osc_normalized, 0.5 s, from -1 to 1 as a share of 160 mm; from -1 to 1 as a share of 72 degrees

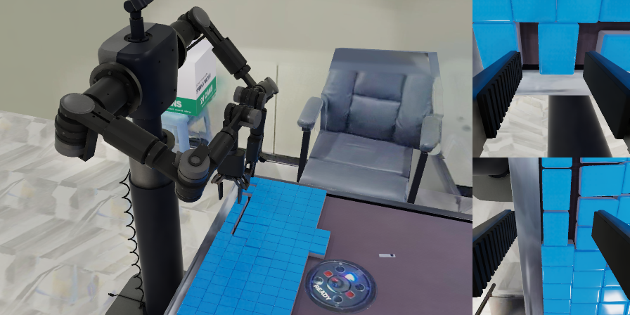R 350 -103 122, -1 0 -100, 100 4 -1, 58. L 350 95 68, -12 -1 -99, 5 -100 0, 48. Camera 872 -1473 1293, -28 78 -56, 94 34 0

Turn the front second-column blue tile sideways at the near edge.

[0.000, 0.000, 0.000, 0.000, 0.000, 0.000, -0.60, -0.035, -0.063, -0.131, -0.004, -0.001, -0.008, -0.32]
